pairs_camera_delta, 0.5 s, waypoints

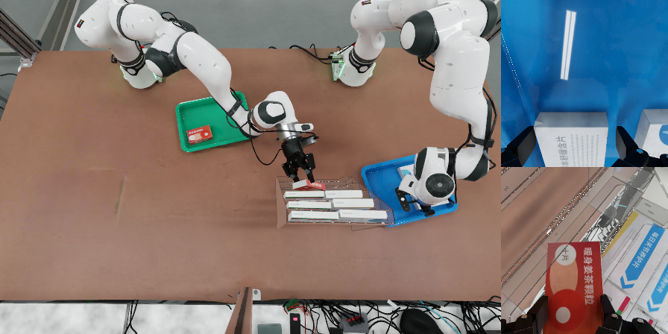R 202 59 932, 33 94 -8, 60 -28 -75, 60. L 697 134 1039, 41 22 88, -21 -92 33, 88. Camera 1052, -1 -34 -94

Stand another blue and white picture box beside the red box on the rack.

R: position x=-3 y=+4 z=+1 rotation rx=+0.5 ry=+0.8 rz=+0.2 grip=-35 | L: position x=+1 y=+2 z=+0 rotation rx=-0.1 ry=+0.0 rz=+0.0 grip=-4
